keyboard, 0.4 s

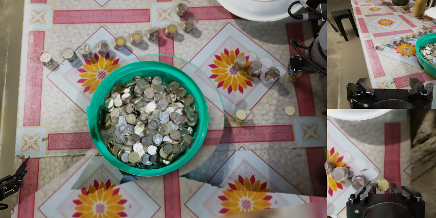R 333 949 400, -1 99 17, 100 0 6, 27. L -336 870 177, 21 59 78, 97 -2 -25, 88. Camera 989, 0 95 31, 100 0 0

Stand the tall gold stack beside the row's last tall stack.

R> f7 w1 x27
